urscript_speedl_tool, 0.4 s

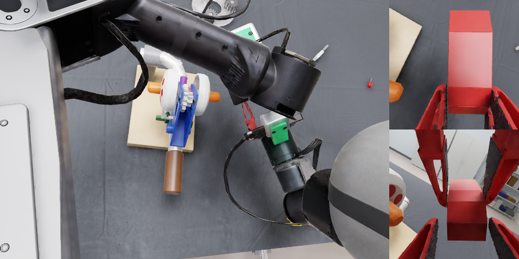R 242 483 256, -36 -2 93, 84 -44 32, 44. L 225 461 281, 23 81 53, 84 -44 31, 35. Camera 700, 22 92 33, 97 -24 0

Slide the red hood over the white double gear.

speedl(in_tool([-0.001, -0.001, -0.018, 0.00, 0.00, 0.00]), a=5) # right
rq_move(129) # right
speedl(in_tool([0.000, 0.000, 0.000, 0.00, 0.00, 0.00]), a=5) # left
rq_move(255) # left
